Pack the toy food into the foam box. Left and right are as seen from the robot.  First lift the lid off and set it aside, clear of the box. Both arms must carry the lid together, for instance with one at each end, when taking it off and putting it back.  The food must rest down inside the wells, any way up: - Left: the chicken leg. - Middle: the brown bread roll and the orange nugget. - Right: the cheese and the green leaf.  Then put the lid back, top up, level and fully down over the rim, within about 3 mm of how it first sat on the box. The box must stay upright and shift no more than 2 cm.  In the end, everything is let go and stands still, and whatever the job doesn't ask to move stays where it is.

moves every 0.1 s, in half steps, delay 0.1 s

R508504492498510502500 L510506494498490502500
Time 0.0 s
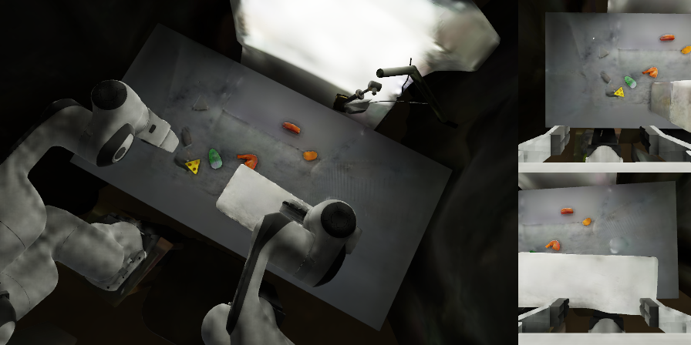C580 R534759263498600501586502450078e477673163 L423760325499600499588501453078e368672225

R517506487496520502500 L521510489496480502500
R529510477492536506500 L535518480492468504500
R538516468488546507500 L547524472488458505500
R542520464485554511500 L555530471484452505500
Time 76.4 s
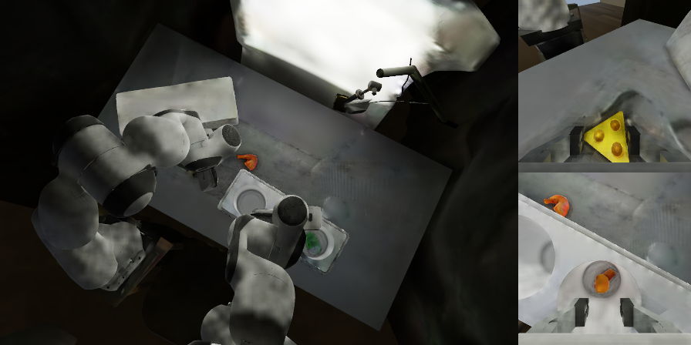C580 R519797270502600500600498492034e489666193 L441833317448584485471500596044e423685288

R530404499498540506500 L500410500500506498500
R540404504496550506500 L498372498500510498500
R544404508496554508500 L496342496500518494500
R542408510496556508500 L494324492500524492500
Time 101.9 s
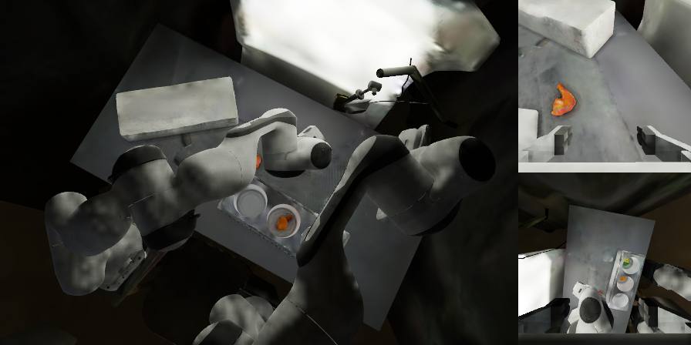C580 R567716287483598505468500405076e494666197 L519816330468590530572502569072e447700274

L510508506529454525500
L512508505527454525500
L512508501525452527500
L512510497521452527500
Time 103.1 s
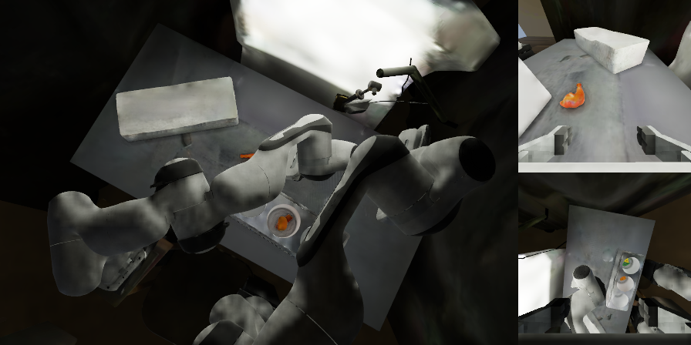C580 R567716287483598505468500405076e494666197 L519821332435571527540501592072e459723274

L505486488502492500500
L505488488502494500500
L503488488502494500500
L503488488502494500500
L503486488502494500500
L503486488502494500500
L503486488502494500500
L503486488502494500500
L503486488502494500500
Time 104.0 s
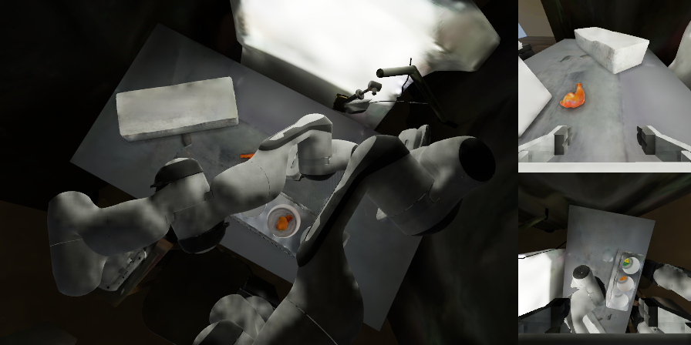C580 R567716287483598505468500405076e494666197 L519821332435571527539501592072e460723273

L505488488502494500500
L504490490
L502494494
hold
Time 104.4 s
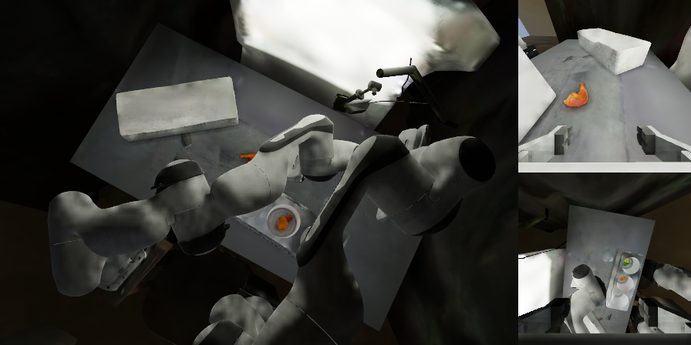C580 R567716287483598505468500405076e494666197 L520820331435571526538500593072e460723273

hold
hold
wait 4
L490500510496504492506
L477500519493510482506
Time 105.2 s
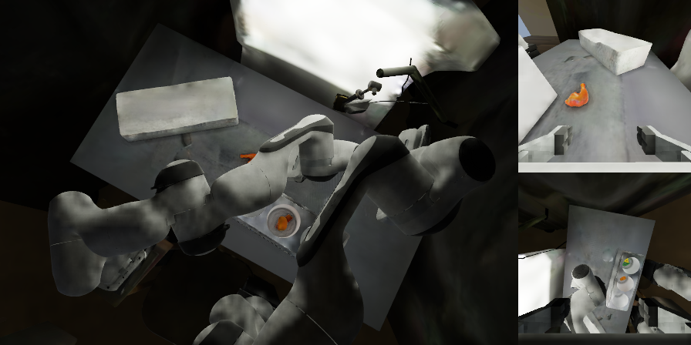C580 R567716287483598505468500405076e494666197 L519820331435571526537500593073e459722273

L460500532487516469505
L440494541480522461500
L424488545474526457500
L416482542470528455500
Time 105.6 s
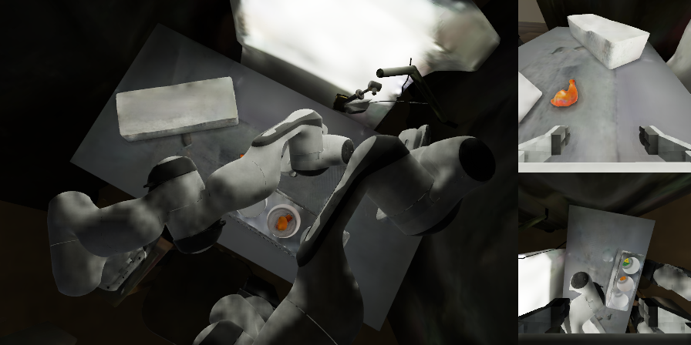C580 R567716287483598505468500405076e494666197 L517822338448581527543497590077e455714275

L412480536468530454500
L415482524466532452500
L419484516464532452500
L421484512464532452500
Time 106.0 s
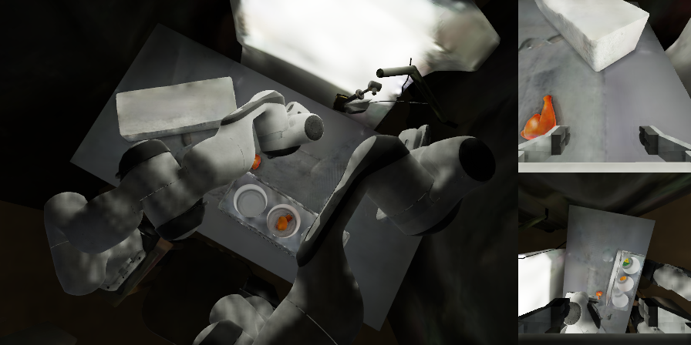C580 R567716287483598505468500405076e494666197 L508821347466592522551499586077e447703281

L424484509464534454500
L424482507464534454500
L427482487466534454500
L429482469466534454500
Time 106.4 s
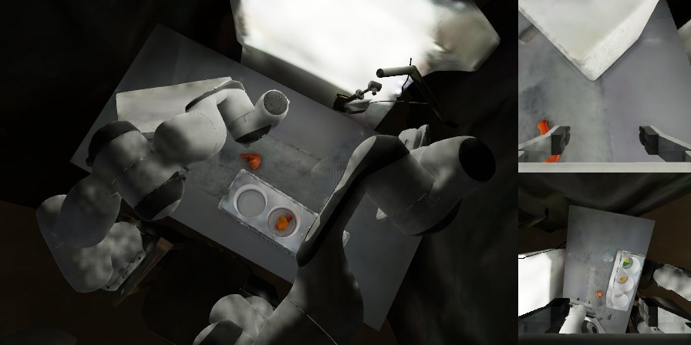C580 R567716287483598505468500405076e494666197 L496821352490599504562503579077e434694291

L451484438468534456500
L472484417468532456500
L494484404470532459500
L506484402470532459500
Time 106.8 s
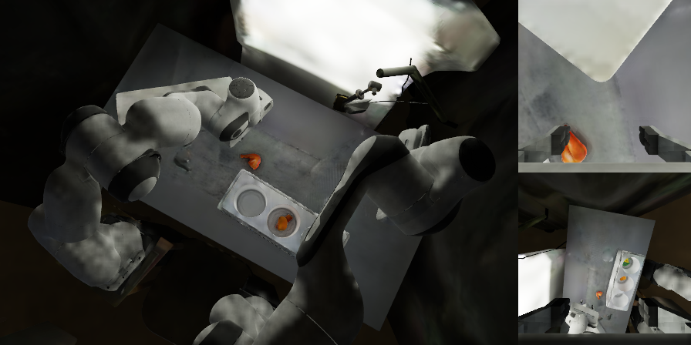C580 R567716287483598505468500405076e494666197 L491821346507599487570504571077e424691297

L503484430481526471500
L503486440483524473500
L502488448483522475500
L504490446481522477500
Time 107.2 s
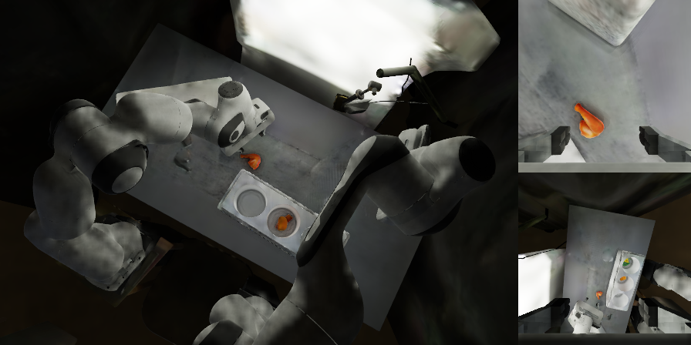C580 R567716287483598505468500405076e494666197 L493821334520594471578503563077e418690301

L500492460487518481500
L502496466489516483500
L501496468489516485500
L501496468489516485500
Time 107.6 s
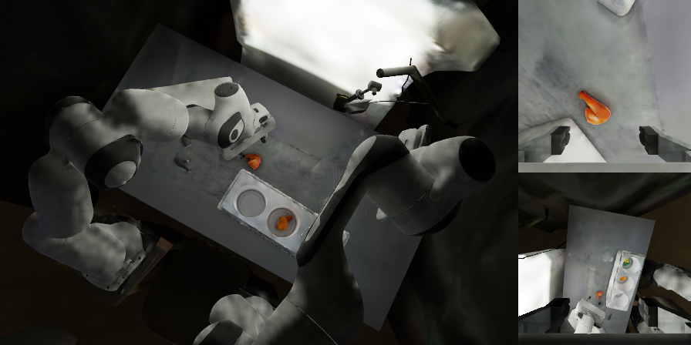C580 R567716287483598505468500405076e494666197 L494820330524590464581502559077e415690302

L501496470491514488500
L501496474491514488500
L503494474491512488500
L503494474491512486500
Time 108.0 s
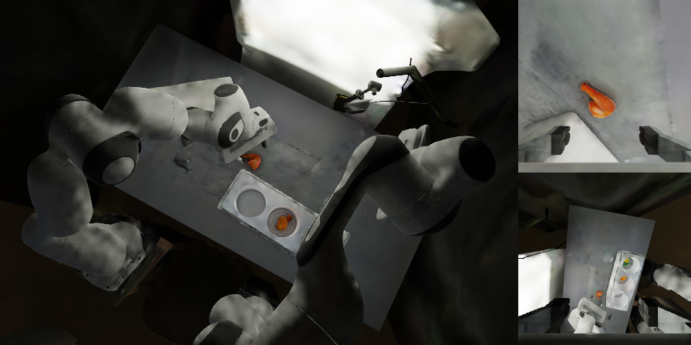C580 R567716287483598505468500405076e494666197 L494821326526586457583503556077e414691304

L503494482495510488500
L501494488496510490500
L498494494498508492500
L500494496500508492500
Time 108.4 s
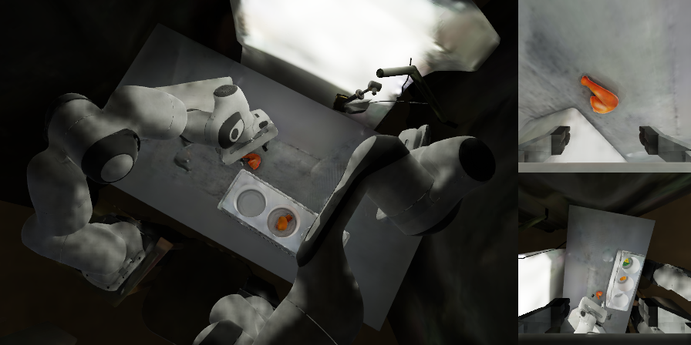C580 R567716287483598505468500405076e494666197 L495821324527585454584503554077e414691305

L500494496500508492500
L500494496500506492500
L500494496500506492500
L500494496500506492500
L500494498500506492500
L500494498500508492500
L500494498500508492500
L500494496500506492500
L500494496500506492500
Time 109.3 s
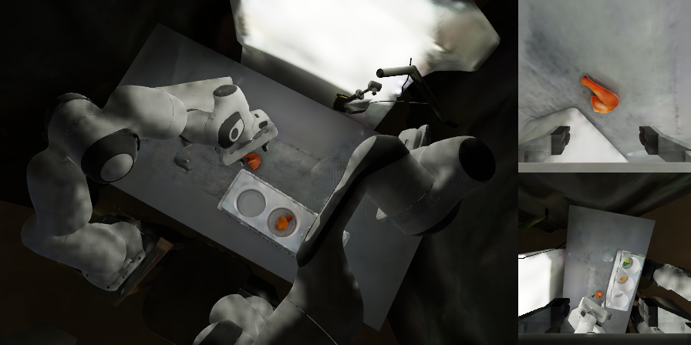C580 R567716287483598505468500405076e494666197 L495821324527584453584503554077e413691305

L500494496500506492500
L500494498500506492500
L500494498502506492500
L500494498502508492500
L500494496502508492500
L500494496502506494500
L500494498500506494500
L500494498500506494500
L500494498500506494500
L500494498502506494500
L500494498502506494500
L500494498502506494500
L498496498502506494500
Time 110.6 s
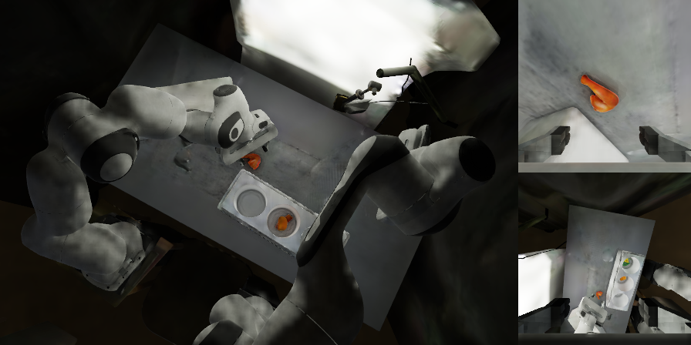C580 R567716287483598505468500405076e494666197 L495820323527584453584502554077e413691305

L498496498502506494500
L498516504502498496500
L498532506502492496500
L498544510502488496500
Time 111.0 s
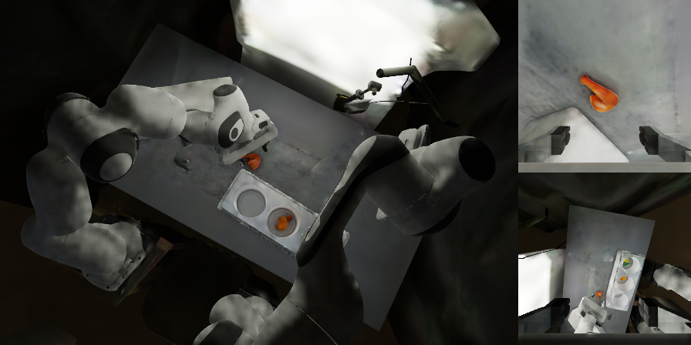C580 R567716287483598505468500405076e494666197 L495821324528584453584502554077e413692306

L500538510502490496500
L498536508504494496500
L500530506504498496500
L500526506506500496500
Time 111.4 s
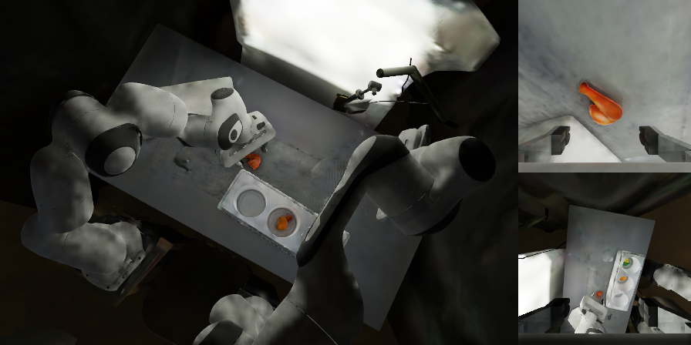C580 R567716287483598505468500405076e494666197 L494827324530583453582503558077e414695309

L500524506506502494500
L500524508506502494500
L500524508506502494500
L500526508506502496500
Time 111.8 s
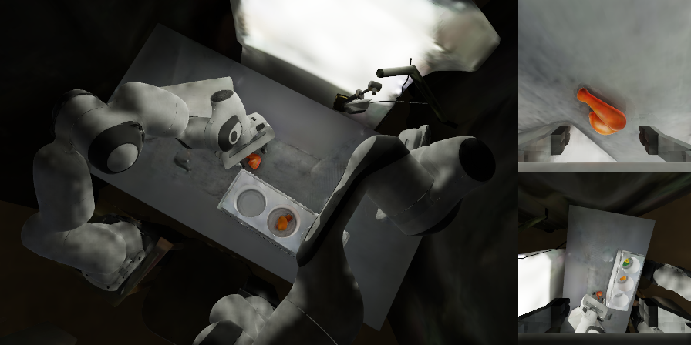C580 R567716287483598505468500405076e494666197 L494829323530583453581503558077e414697310

L500520508506502496500
L502516508506502496500
L504510508508502496500
L504506508508502496500
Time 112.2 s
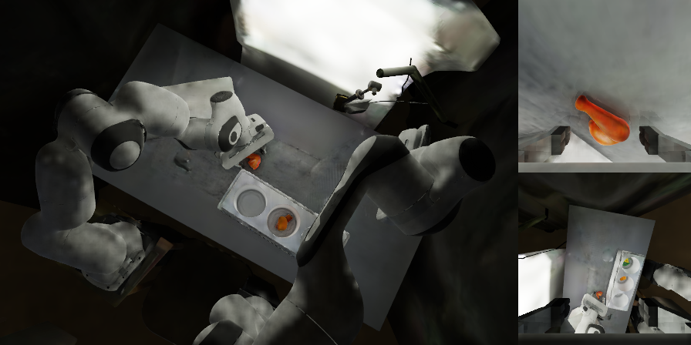C580 R567716287483598505468500405076e494666197 L493831323530583453581504558077e414698311

L504504508508504496500
L502504506508504496500
L502504506508504496500
L502504506508504496500
L502504506508504496500
L502504506508504496500
L502504504506502496500
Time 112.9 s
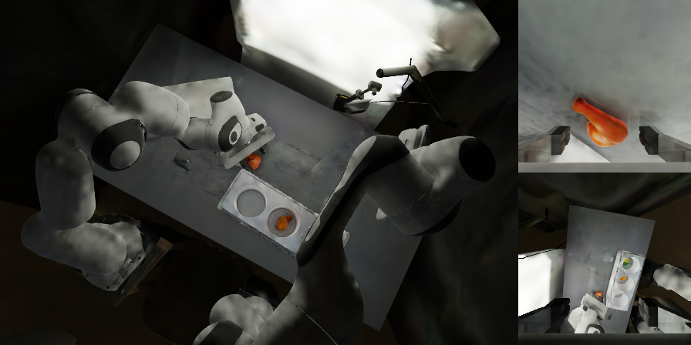C580 R567716287483598505468500405076e494666197 L494832324531583454581502558077e414699312

hold
hold
L500500496
L500500496
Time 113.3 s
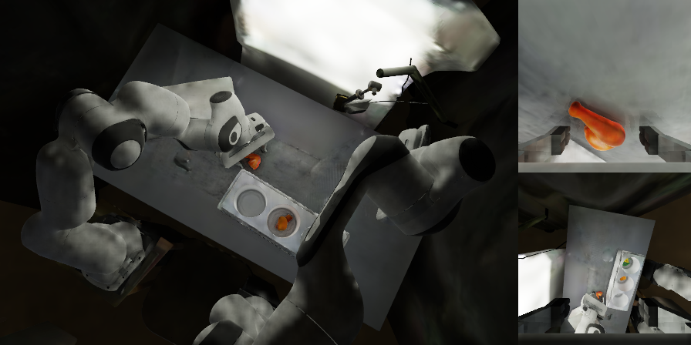C580 R567716287483598505468500405076e494666197 L494832325532584455582500558077e415699312

L500498496
L500498494
L500498494
L500498494
L500498494
L500498496
L498498496
L498500496
L496500496
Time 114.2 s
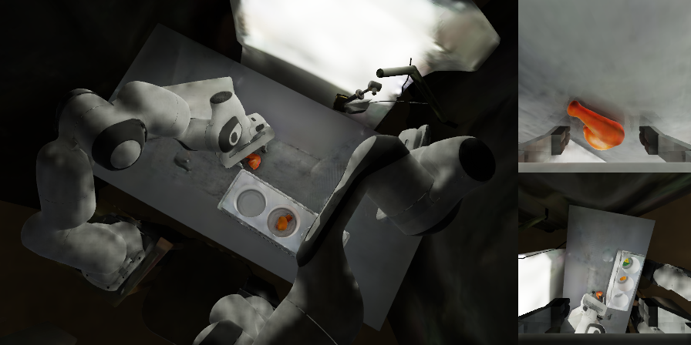C580 R567716287483598505468500405076e494666197 L494832324532584455582500557077e415699312

L498500496
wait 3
L498498498500500500495
L498498498500500500495
L498498500500500500491
L498498500500500500491
L498498500500500500491
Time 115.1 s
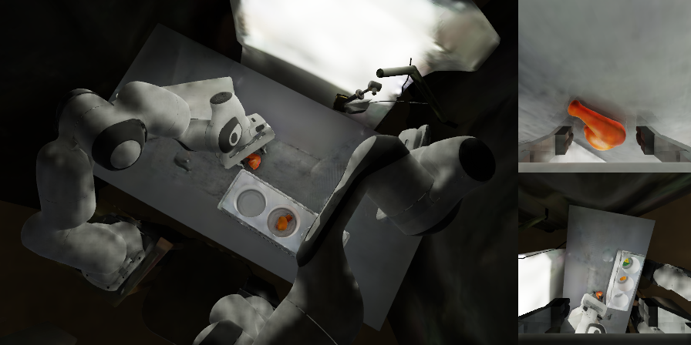C580 R567716287483598505468500405076e494666197 L494832324532584455582500557052e415699312

L498498500500500500491
L498498500500500500491
L498498500500500500491
L498498500500500500491
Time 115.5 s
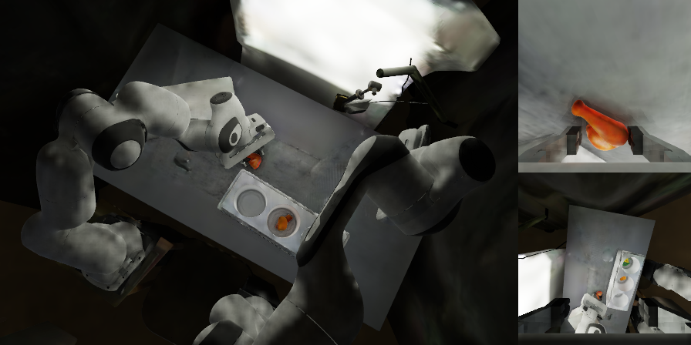C580 R567716287483598505468500405076e494666197 L494832324532584455582500557050e415699312

L498498500500500500495
L498498500500500500495
L498498500500500500495
L498498500500500500506
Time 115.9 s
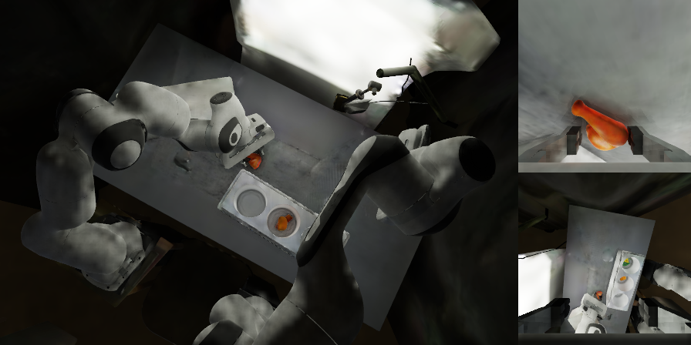C580 R567716287483598505468500405076e494666197 L494832324532584455582500557050e415699312

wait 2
L498474500
L498450500
L498408500504498504500
L494370500508498506500
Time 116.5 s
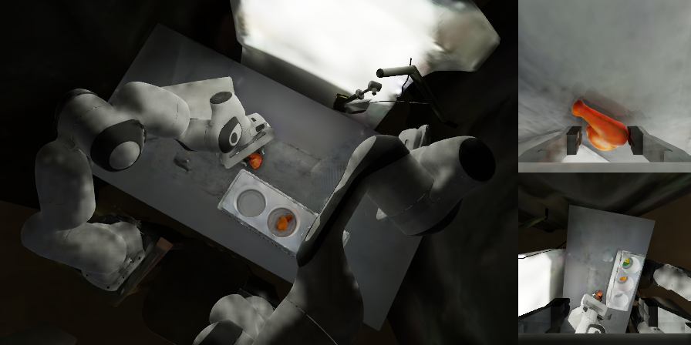C580 R567716287483598505468500405076e494666197 L495830324532584456582499557050e414697310

L492342498511496513500
L488324495515494519500
L485320487517492521500
L481324477519492523500
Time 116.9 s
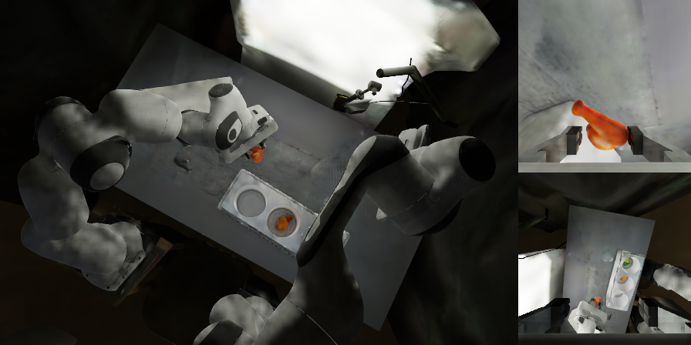C580 R567716287483598505468500405076e494666197 L496807326531588463581496559050e410683296

L480344453521492525500
L479366435521492525500
L480404415521492527500
L478434405521492527500
